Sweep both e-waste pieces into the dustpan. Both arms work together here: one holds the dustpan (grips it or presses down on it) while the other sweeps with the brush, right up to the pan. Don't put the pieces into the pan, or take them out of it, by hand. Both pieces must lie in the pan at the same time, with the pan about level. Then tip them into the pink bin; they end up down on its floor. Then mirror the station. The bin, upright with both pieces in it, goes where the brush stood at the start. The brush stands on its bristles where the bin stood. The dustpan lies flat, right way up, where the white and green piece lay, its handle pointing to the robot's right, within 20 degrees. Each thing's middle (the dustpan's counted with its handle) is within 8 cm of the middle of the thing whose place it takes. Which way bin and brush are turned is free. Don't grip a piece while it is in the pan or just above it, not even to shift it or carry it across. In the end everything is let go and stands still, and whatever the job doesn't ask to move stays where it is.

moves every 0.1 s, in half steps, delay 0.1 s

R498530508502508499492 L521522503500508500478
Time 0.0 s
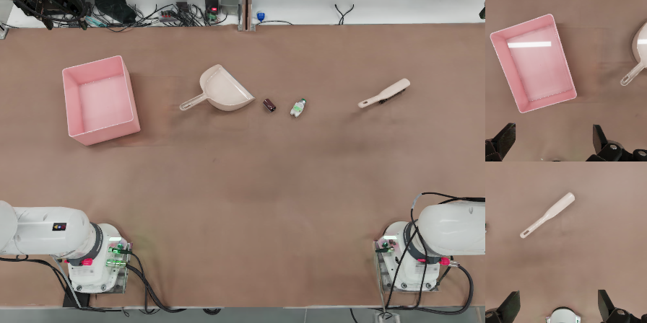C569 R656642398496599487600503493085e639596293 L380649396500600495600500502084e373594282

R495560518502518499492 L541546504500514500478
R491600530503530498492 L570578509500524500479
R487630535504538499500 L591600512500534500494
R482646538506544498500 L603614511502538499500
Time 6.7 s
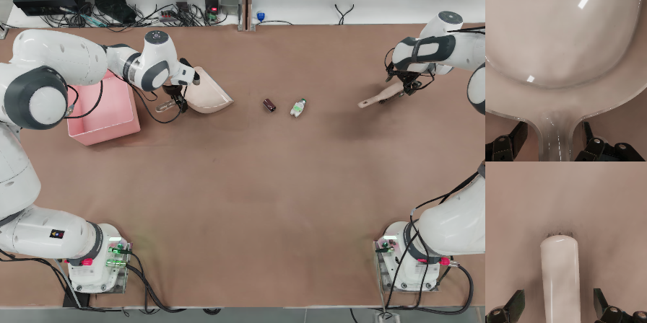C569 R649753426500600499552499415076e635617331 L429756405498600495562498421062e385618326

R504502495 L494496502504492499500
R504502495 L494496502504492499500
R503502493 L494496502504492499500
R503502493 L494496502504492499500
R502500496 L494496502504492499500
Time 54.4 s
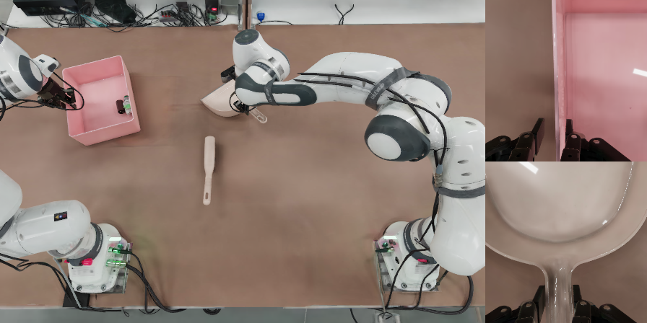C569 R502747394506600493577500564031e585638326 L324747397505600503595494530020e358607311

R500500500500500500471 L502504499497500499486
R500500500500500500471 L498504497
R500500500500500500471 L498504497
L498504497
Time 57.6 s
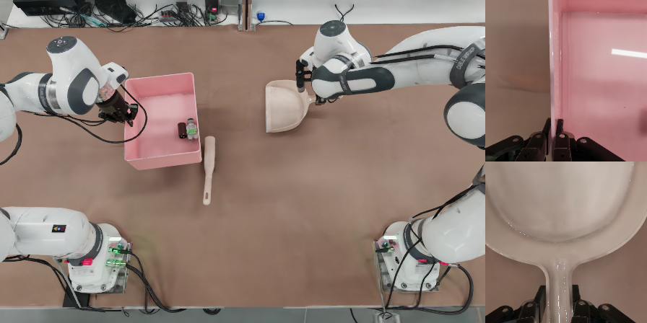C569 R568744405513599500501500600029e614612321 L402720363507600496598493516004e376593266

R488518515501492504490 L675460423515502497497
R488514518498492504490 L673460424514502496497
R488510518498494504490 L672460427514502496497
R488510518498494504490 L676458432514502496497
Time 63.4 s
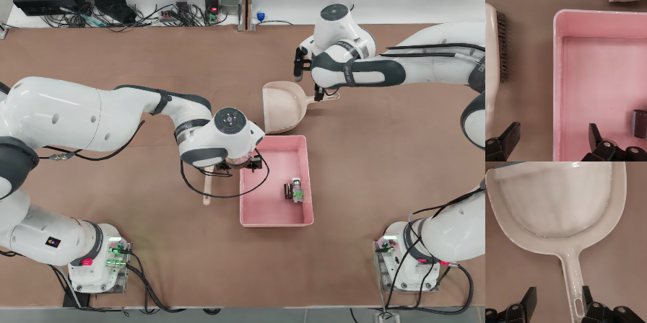C569 R564729401512599498515500599052e617607314 L493732329505600502600495504076e395601295

R489474356499562510500 L371500585499502506500
R489472359502564511500 L376498581499502506500
R490474361503564512500 L384496574
R491476362503564512500 L403494557501502504500
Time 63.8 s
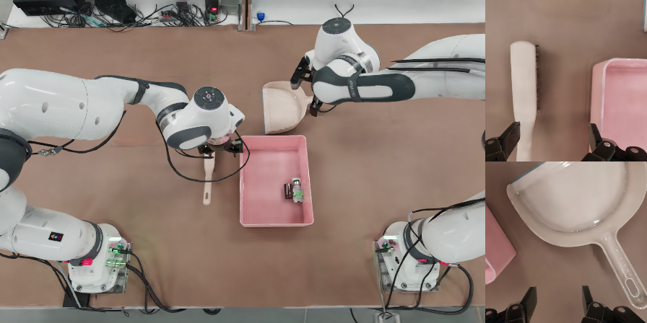C569 R561727383510599494545501589052e618601304 L477734343502600500600498505076e391600295

R494476363505564511500 L418492542
R493476366505564511500 L443488519
R494476367506564513500 L462486501
R492476368508564512500 L475484490
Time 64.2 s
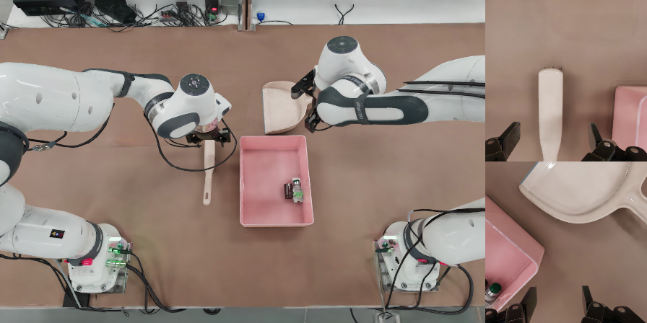C569 R559725365506600492571501571052e621597291 L468735352500600500600500505076e389600296

R494476370508564512500 L481484486
R494476370508566512500 L481484486
R495476372509566513500 L481486486
R497474375510564512500 L480486484
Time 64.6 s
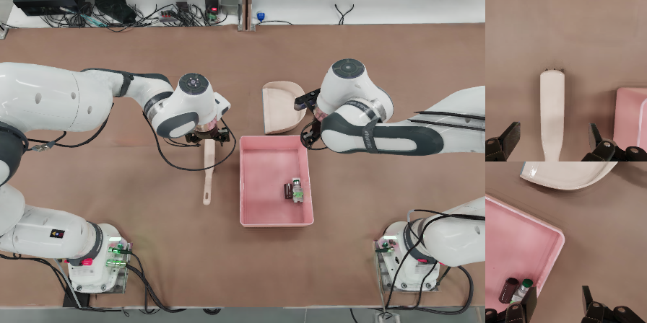C569 R557724347502600493590501544052e626594277 L467735352500600500600500505076e389600296

R498474377510564512500 L480486484
R500474390509558511500 L481486486
R500476402509554511500 L481484486
R503480438509536511500 L481484486
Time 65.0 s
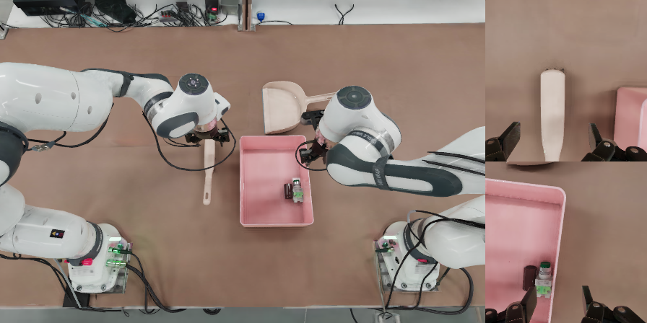C569 R555722329500600496599501515052e631594263 L467735352500600500600500505076e389600296

R504484466507522510500 L481484486
R505486485505512511500 L481484486
R500488493500508512500 L481486486
R498490494500504512500 L482486488
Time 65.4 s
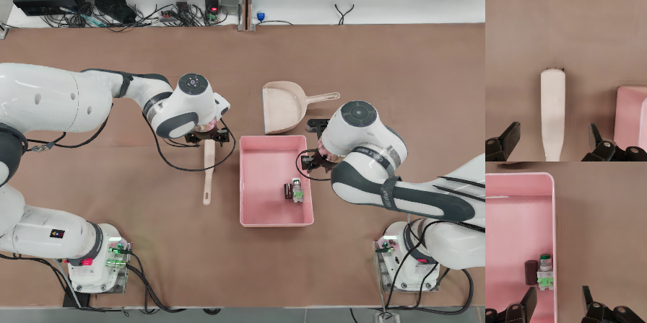C569 R556721324500600499600500505052e634595256 L467735352500600500600500505076e389599295

R497490495500504512500 L487486494
R497490495500504512500 L493488497
R497490495500504512500 L496490498
R498490497502504511500 L498492497
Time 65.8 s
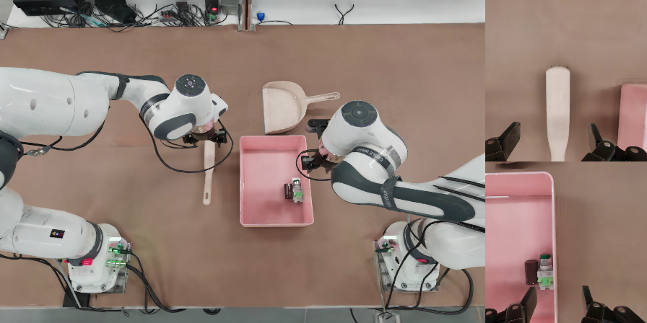C569 R556721324500600499600500504052e634595256 L465734351500600500600500504076e388598293

R498490497502504511500 L498494497
R498490497502504511500 L498494497
R498490497502504511500 L498494497
R498490497502504511500 L499492498
R499490496501502509500 L499492498
R501490494502500506500 L499492498
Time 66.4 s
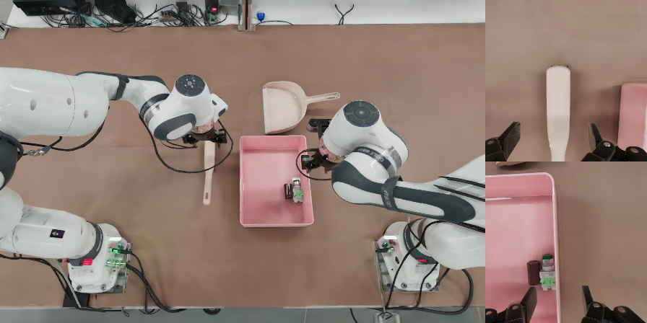C569 R555721324497600499600503502052e635595255 L465734351500600500600500504076e388598292

R501492494 L499494498
R499494496 L499494498
R499496498 L497496499
L498496501
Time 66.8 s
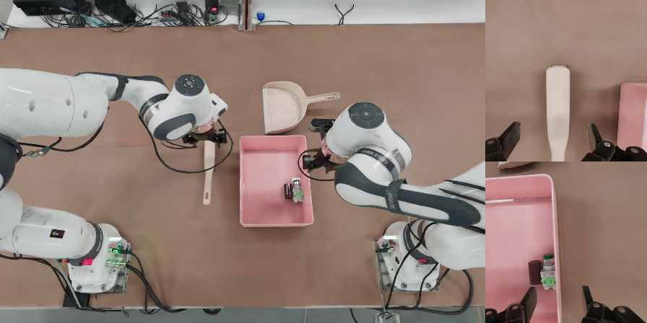C569 R556720323496600500600504502052e636596253 L465734350500600500600500504076e388598292

hold
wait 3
R492524498 L494526502500502500500
R488552500 L488554503
R484588501 L489586505500504500500
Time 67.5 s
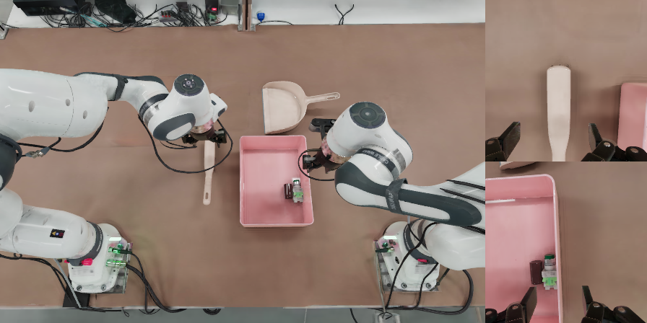C569 R555720324495600501600505502052e636596254 L464734350500600500600500504076e388598292

R476618499 L491610508
R473632496493500497500 L503616508
R473634499491502497500 L512612504
R478618503491502497500 L520584501
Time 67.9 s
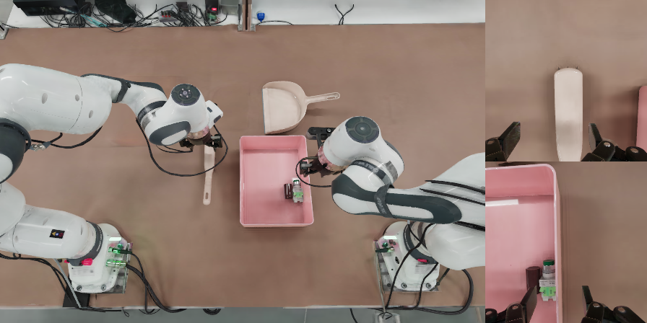C569 R554733323493600504600507504052e630595261 L460744351500600501600500501076e388601298

R479602504492502496500 L523556502
R481570500493502497500 L523532506
R480544499493504497500 L521518510
R477522498494502499500 L519514511
